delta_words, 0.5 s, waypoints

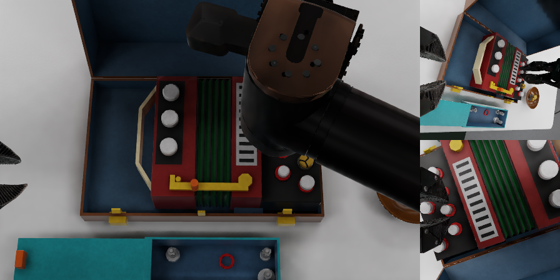R 92 786 324, 0 100 0, 35 0 94, 21. L -241 706 228, 70 68 21, 29 -1 -96, 29. Camera 861, -1 93 36, 100 1 0

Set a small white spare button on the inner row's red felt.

R up 11 tipaway 0 open 2 L right 0 tipaway 0 open 1
